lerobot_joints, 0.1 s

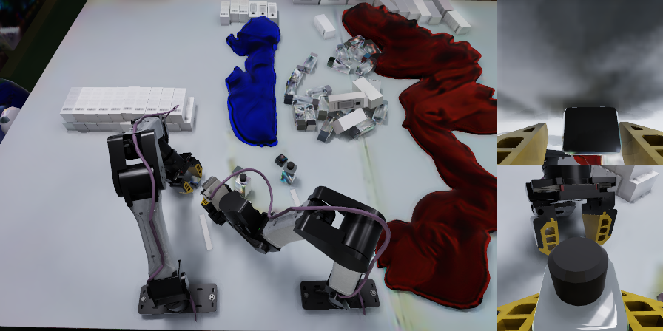R joints 57 101 33 43 17 -3, 268 126 81, 70 58 -41, 68 -71 16, 34. L joints 10 131 92 -74 27 -49, 342 194 18, -26 -51 -82, 90 -43 -2, 49. Camera -109 31 867, 52 -1 -86, -2 -100 0
{"right_j1.pos": 57.4, "right_j2.pos": 101.2, "right_j3.pos": 32.9, "right_j4.pos": 42.8, "right_j5.pos": 16.8, "right_j6.pos": -2.7, "right_grip.pos": 36, "left_j1.pos": 10.2, "left_j2.pos": 130.6, "left_j3.pos": 91.9, "left_j4.pos": -74.3, "left_j5.pos": 27.5, "left_j6.pos": -48.7, "left_grip.pos": 52}

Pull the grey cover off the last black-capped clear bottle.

{"right_j1.pos": 60.4, "right_j2.pos": 113.4, "right_j3.pos": 38.9, "right_j4.pos": 55.0, "right_j5.pos": 24.1, "right_j6.pos": 4.9, "right_grip.pos": 0, "left_j1.pos": 11.5, "left_j2.pos": 130.2, "left_j3.pos": 96.4, "left_j4.pos": -79.6, "left_j5.pos": 26.9, "left_j6.pos": -47.4, "left_grip.pos": 53}
